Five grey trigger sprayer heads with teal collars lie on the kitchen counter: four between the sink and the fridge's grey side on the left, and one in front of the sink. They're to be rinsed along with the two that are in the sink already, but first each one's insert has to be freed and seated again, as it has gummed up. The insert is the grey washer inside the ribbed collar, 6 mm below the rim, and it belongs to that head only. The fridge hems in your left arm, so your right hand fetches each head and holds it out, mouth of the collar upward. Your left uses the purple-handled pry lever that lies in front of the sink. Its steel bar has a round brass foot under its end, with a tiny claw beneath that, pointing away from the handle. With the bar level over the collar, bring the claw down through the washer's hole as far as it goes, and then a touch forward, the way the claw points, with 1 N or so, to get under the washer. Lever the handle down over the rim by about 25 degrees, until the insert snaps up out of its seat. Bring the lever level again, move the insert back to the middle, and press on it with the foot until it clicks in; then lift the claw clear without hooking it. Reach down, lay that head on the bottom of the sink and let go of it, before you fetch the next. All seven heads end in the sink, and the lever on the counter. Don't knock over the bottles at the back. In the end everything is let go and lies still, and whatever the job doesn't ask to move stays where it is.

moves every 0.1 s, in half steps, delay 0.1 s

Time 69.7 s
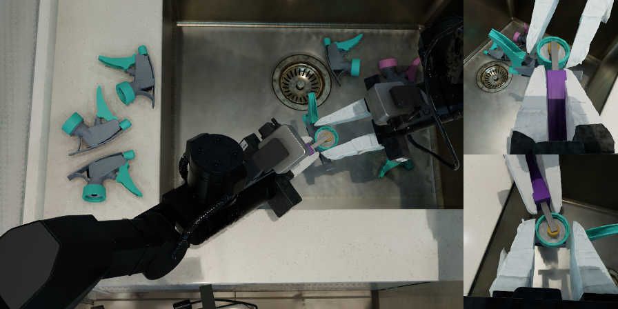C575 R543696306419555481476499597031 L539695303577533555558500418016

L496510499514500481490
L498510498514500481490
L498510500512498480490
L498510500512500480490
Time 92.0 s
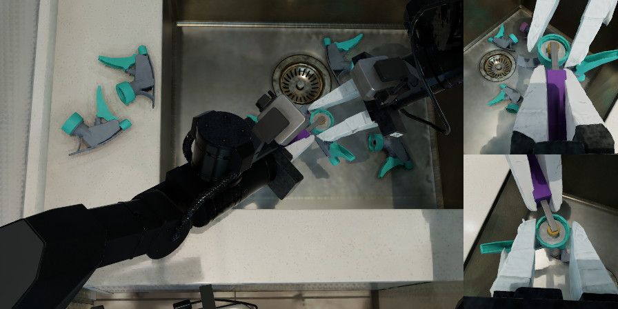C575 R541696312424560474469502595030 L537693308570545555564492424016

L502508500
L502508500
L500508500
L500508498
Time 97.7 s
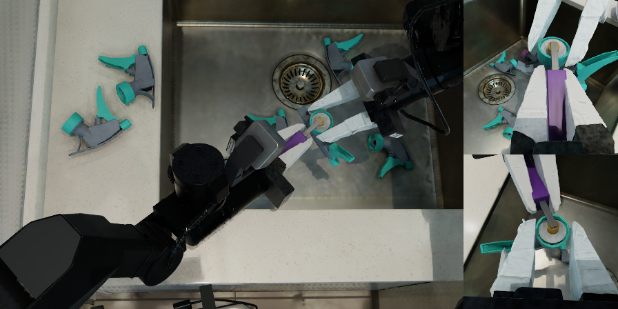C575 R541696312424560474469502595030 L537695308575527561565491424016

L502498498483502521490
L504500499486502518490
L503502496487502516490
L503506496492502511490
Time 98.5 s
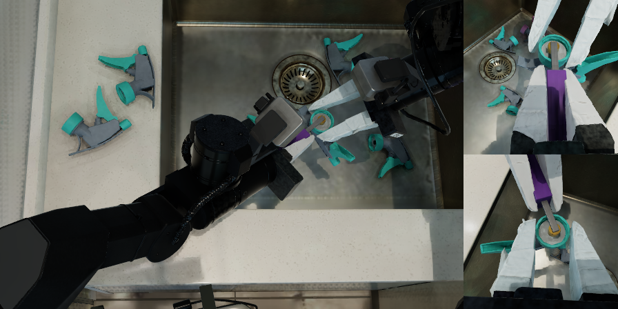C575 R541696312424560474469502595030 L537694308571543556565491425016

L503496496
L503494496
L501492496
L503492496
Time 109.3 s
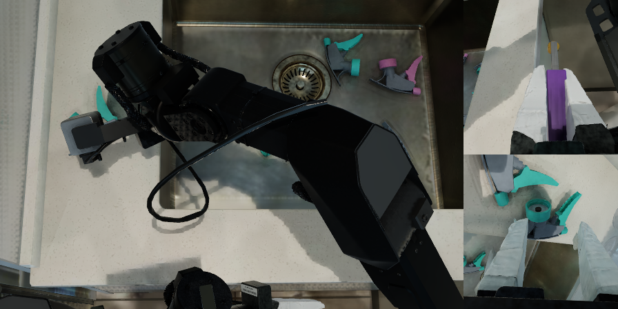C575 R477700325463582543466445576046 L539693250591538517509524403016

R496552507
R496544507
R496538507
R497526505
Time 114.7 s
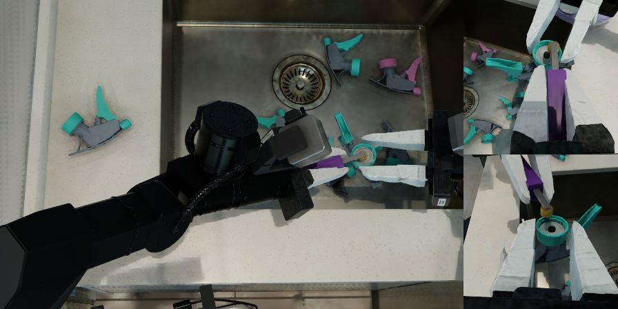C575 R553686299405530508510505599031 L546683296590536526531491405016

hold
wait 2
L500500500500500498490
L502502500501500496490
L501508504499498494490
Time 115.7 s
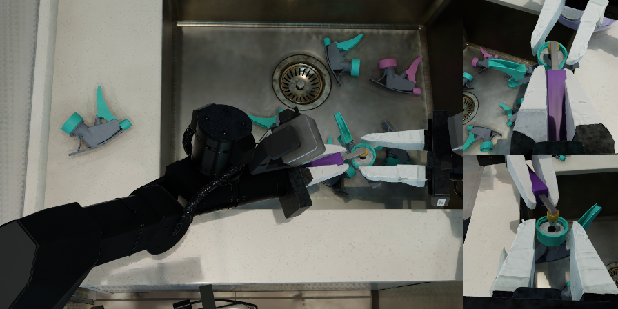C575 R553686299405529508510505599031 L547684297592529527531490405016

L504518499
L505512497
L504508499
L504506499
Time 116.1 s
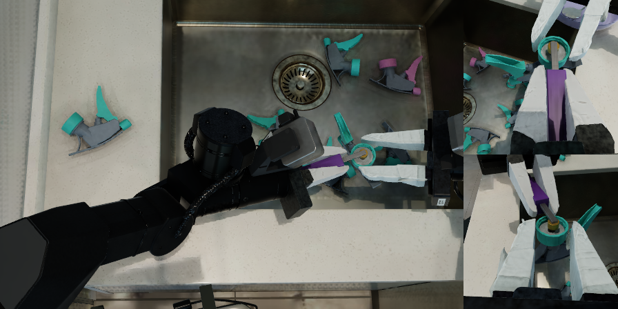C575 R553686299405529508509505599031 L547686297592529527531490406016

L505506497
L503506496
L503506496
L503506496
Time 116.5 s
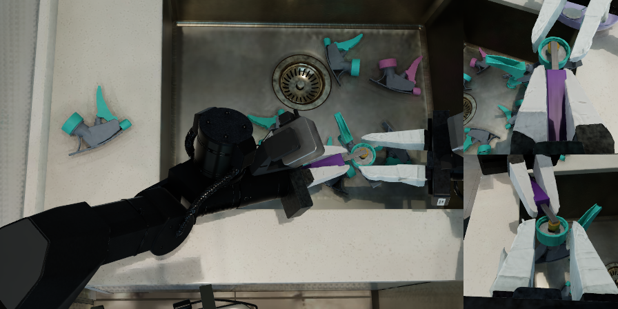C575 R553686299405530508509505599031 L547686297592529527531490406016

L503506496
L502506498
L502506498
L502506498
L500506498
L500506498
L500504498
L500504498
L500504498
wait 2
L498502498
L499502496
L497502493
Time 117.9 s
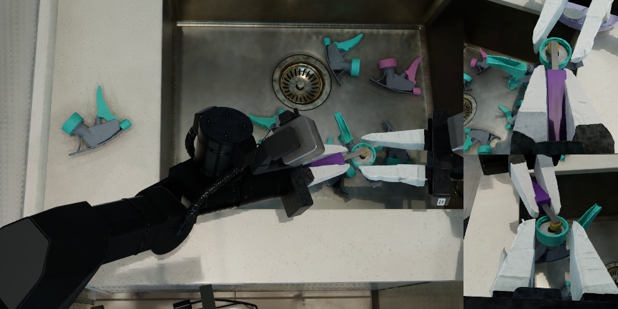C575 R553686299405530508509505599031 L547687298592528527531490406016

L495500493
L496500491
L494500491
L494500491
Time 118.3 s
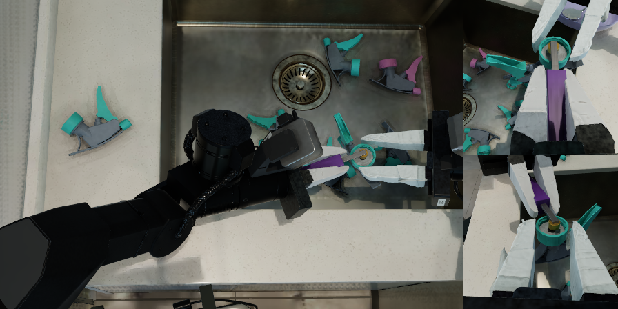C575 R553686299405530507509505599031 L547687297592528528531490406016

L495500493
L497498495
L497498495
L497498495
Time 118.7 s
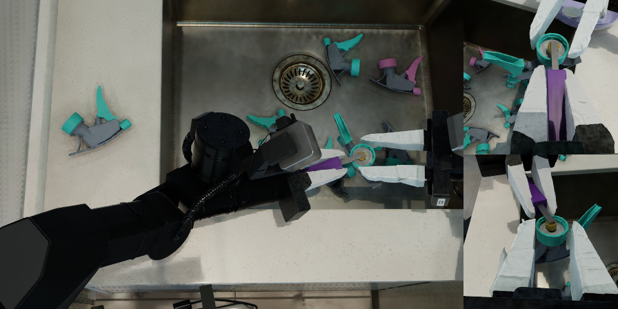C575 R553686299405529507509505599031 L547687296592528528532490406016

L497498495
L497498495
L499498496
hold
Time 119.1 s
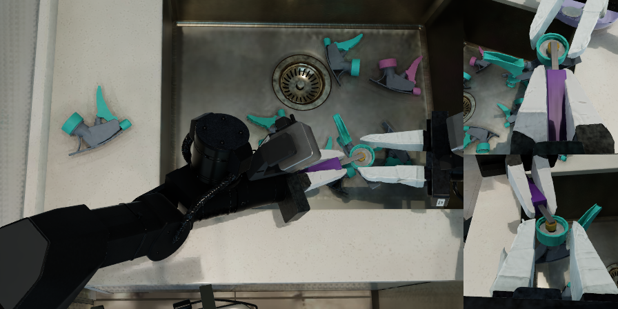C575 R553686298405529507509506599031 L546687296592529528532490406016

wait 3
L504500499
L510502500
L514502503
L518502504
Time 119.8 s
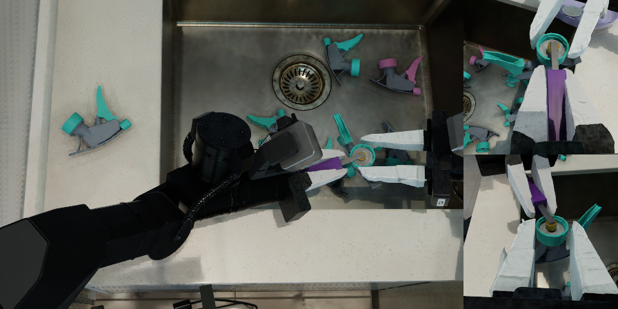C575 R553686299405530508509504599031 L547687297592529528532489406016

L518502502
L518506502504500493490
R497500495 L515508499504500489490
R495500495 L511510496506500481490
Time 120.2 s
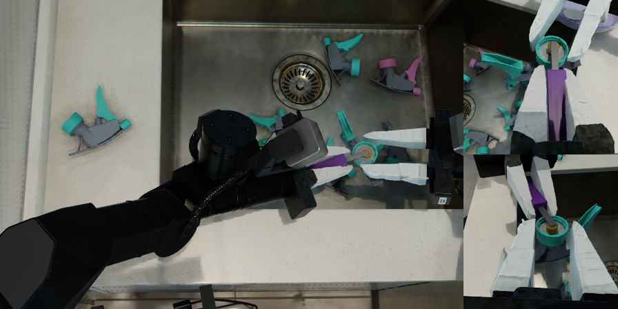C575 R554687300405530509511503599031 L549687298592526528532490406016

R495498493 L508512493507500475490
R495498493 L506512493510498473490
R493498492 L504510493510498473490
R493500492 L504512493510498473490
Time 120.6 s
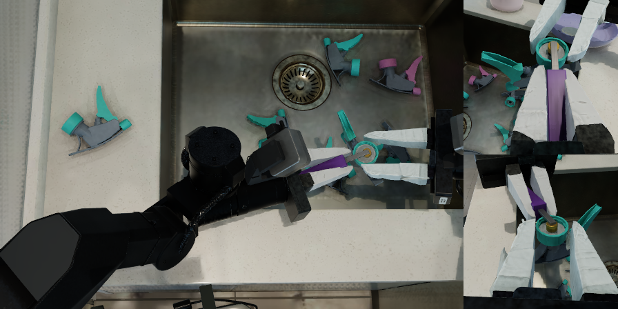C575 R554686300405530509510504599031 L549688297595507531532489406016

R495500495 L505512495509498475490
R495498495 L507512495509498477490
R496498497 L505512497509498477490
L505512497506500483490
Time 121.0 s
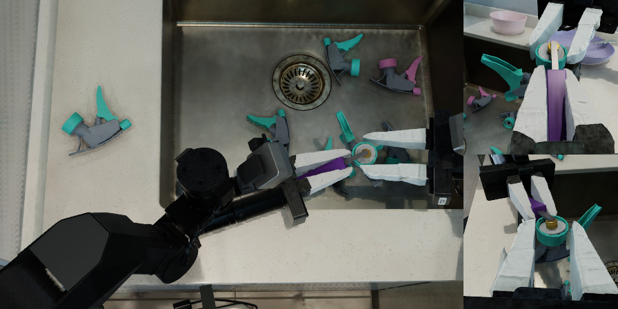C575 R554686299405530508510504599031 L549688297594488533532490406016

L505514497504500489490
L503514496
L503514496
L502512498
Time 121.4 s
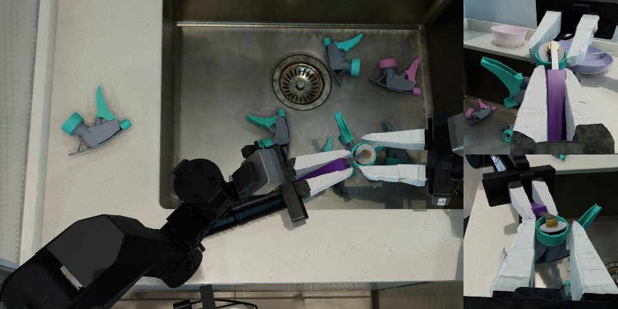C575 R553686299405530507509504599031 L549688297593482533531490406016

L502512498
L500500500
L500500500500500500490
hold
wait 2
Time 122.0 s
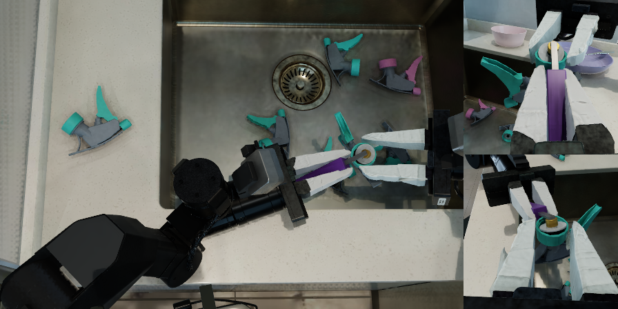C575 R553686299405530508509505599031 L549688297593482533531490406016

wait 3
L498504500
L498504498
L495506497
L491508496
L491506496497502504490
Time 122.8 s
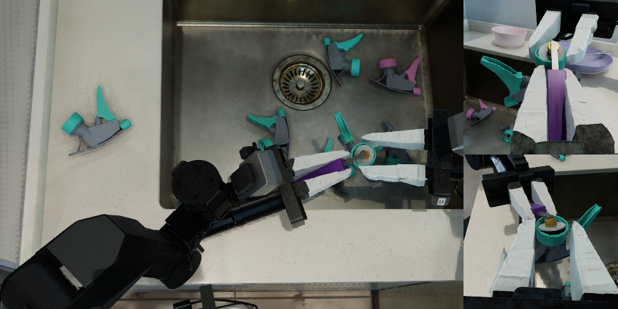C575 R553686299405530507509505599031 L548688297593482533532491406016

L491504496494502507490
L494500499493502515490
L496498499492504521490
L496496499491504525490
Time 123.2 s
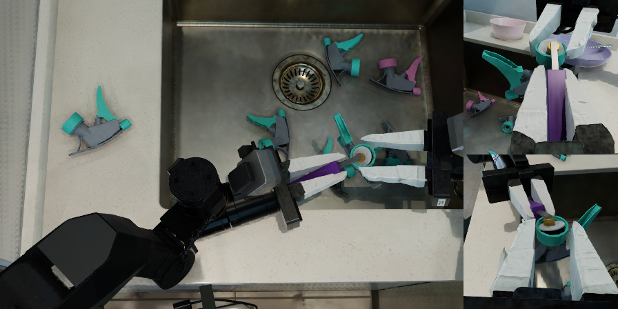C575 R553686299405530507509505599031 L547689296595491531531489405016

L498496500490502527490
L498494500490502527490
L498494500490504527490
L500494500490504527490
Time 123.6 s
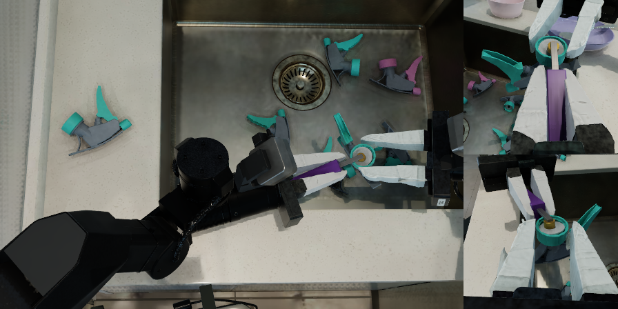C575 R553686299405530507509505599031 L547688296595510530531489405016

L500492502490502527490
L502496500493502523490
L502498500494502517490
L500504498496502509490
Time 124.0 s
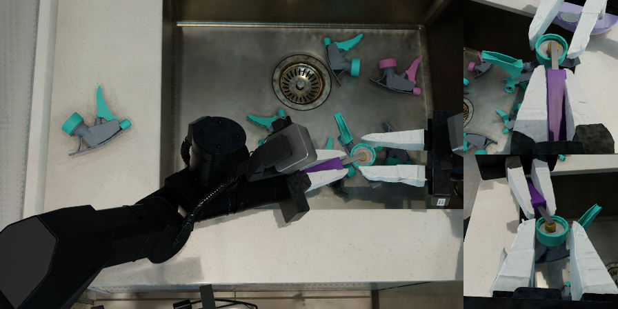C575 R553686299405529508509505599031 L547687296593526527531489406016

L500510498
L500508498
L498506498
L498502498
L498494498
L498492500
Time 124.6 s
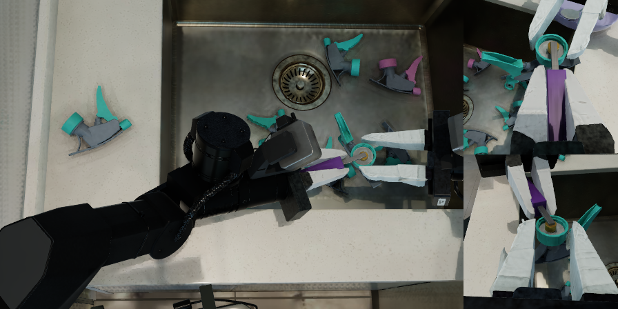C575 R553686299405529508510505599031 L547687296592527527531489406016

L498492500
L498492500
L498492500
L498492500
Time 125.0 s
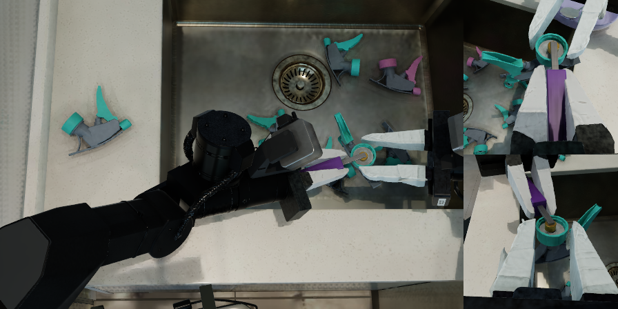C575 R553686299405529508510505599031 L547687296592528526531488406016

L498492500
L500492500
L500494500
L500494500
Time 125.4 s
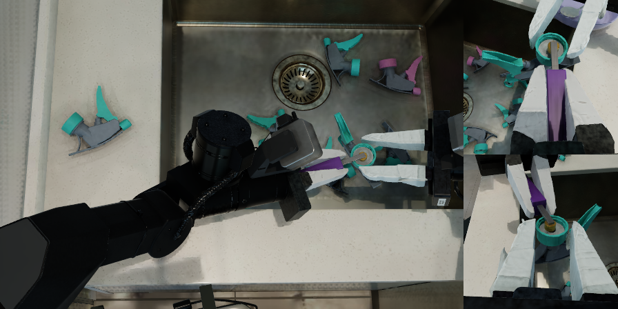C575 R553686299405529507509505599031 L547687296592529526531488406016

L500494500
L500494500
L500494500
L500496500
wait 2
L502498502
L502498502
L501496504
L501496506
L501498504
L501498506
L503498507
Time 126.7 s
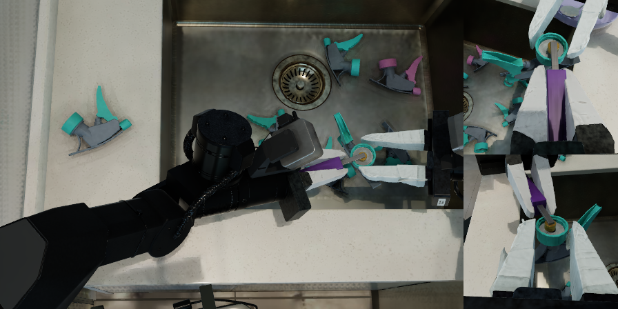C575 R553686299405529507509505599031 L547687296592530526531488406016

L501498504
L501498504
L501498504
L501496506
L499498504
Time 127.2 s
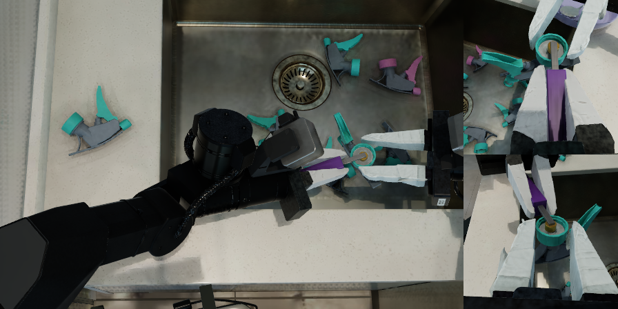C575 R553686299405529507509505599031 L547687296592529526530488405016

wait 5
L497498504
L495494503
L494490501
L496484501
L495476503
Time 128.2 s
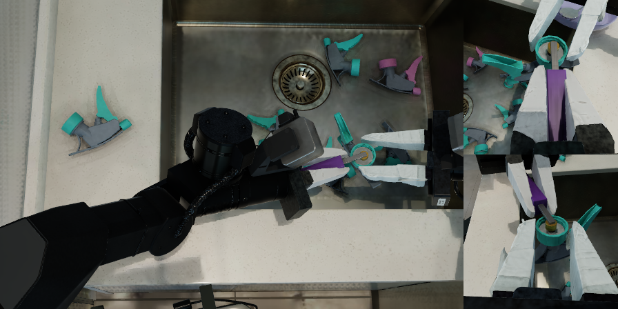C575 R553686299405529508509505599031 L547686296592529526530488405016

L495482503
L497482505
L497488505
L497492504
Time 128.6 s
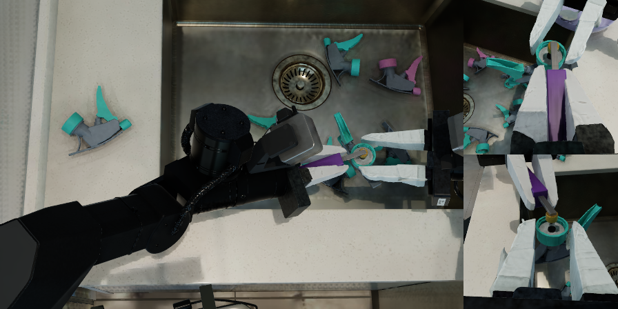C575 R553686299405529508509505599031 L546684297592529526530488405016

L497494504
L497494504
L497494504
L497494504
L500494502
hold
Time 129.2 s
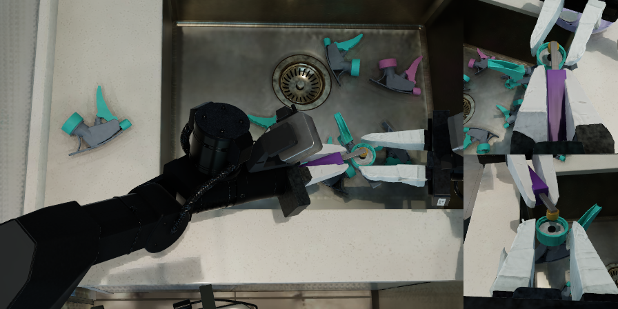C575 R553686299405529508509505599031 L546683297592529526530488405016

hold
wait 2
L496496499
L490492498
R502506500 L494490489502498502490
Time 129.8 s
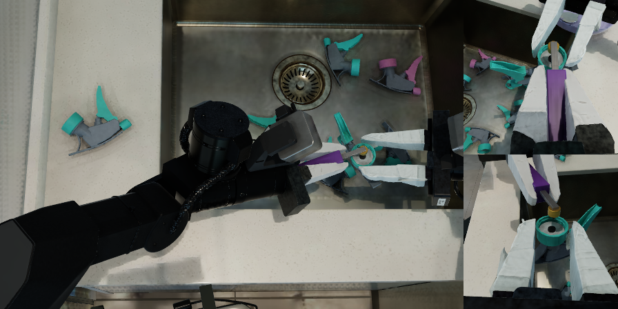C575 R553686299405529508509505599031 L545682297592529526530488405016

R502512500 L500492480502496502490
R496532507505492495490 L518502455501494504490
R491546512508488489490 L530514435499492506490
R474560525518480483490 L522530415497496505490
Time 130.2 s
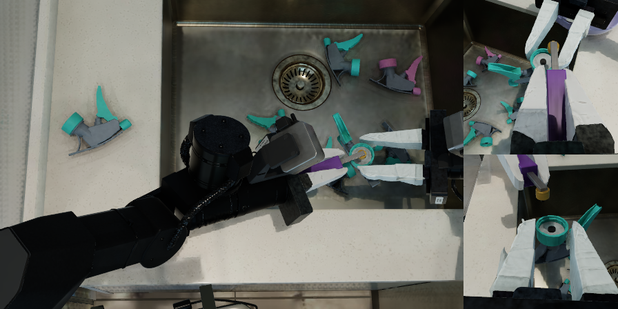C575 R553692301406533505506503600031 L547682292589531533538491408016

R462568535525474479490 L505540409499496504490
R442572543532472474490 L484548411499494506490
R431578545533474470490 L476550407497496505490
R417582544537476471490 L474546409497498505490
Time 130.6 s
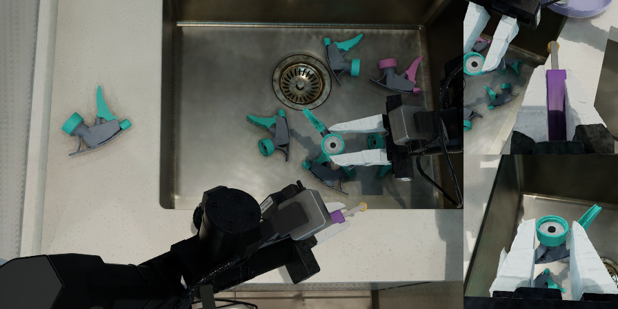C575 R544707310414551498489485598031 L545690276586534537542492410016

R412588541535482470490 L475544413497496505490
R407596534533486470490 L483534435
R402596529531488470490 L490524451
R401598524532490472490 L495516476
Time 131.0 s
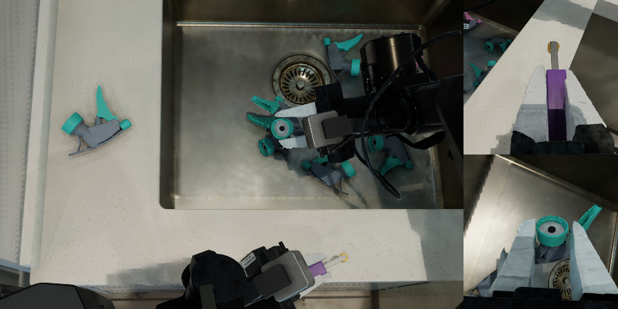C575 R528725319429570508475465590031 L541696264585536539545492411016

R400602520532492472490 L499510485
R413610516530496474490 L501508494
R424616513528496475490 L501506494
R453614502519496479490 L501506494
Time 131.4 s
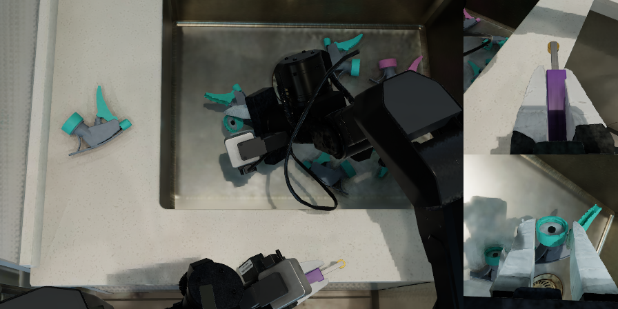C575 R512743327444578526466449579031 L541696263585536539545492411016

R471606494511496486490 L501506494
R489580494504498493490 L501506494
R496556491 L501504496
R497532493
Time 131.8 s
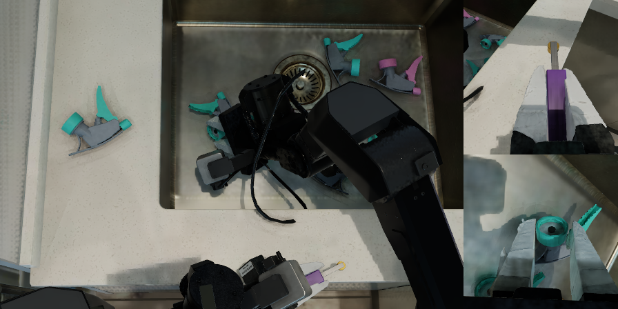C575 R509758326448581529461448576031 L541697262585537539544492411016

R498516500
R498506502
hold
R500504498
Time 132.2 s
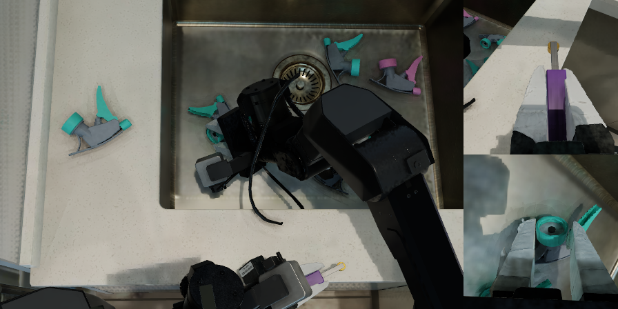C575 R508759326448580529461447576031 L541697262585537539544492411016

hold
hold
hold
hold
R500502498500500500516
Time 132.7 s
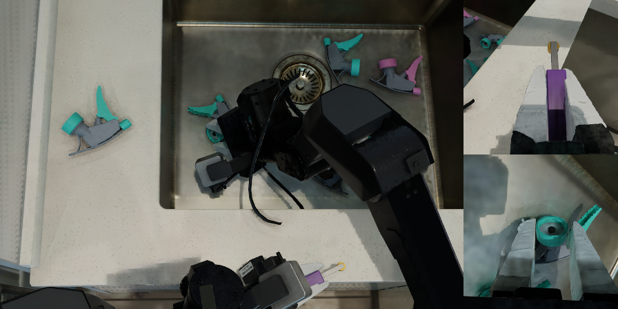C575 R508759327448580530461447575031 L541697262585537539544492411016

R500500498500500500516
R502494498500500500511
R502488498
R511468498500502500500
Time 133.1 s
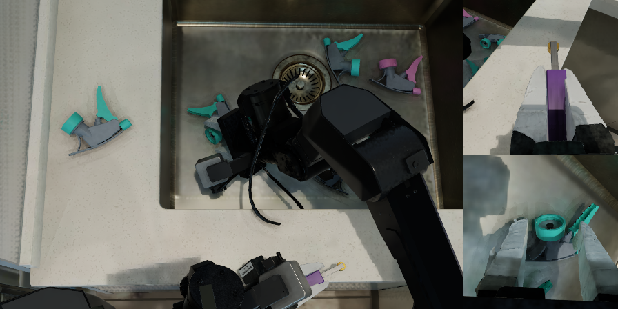C575 R509759326448580529461448576045 L541697262585537539544492411016

R515450497
R511416504495508497500
R506394511489516494500
R484364517488526491500
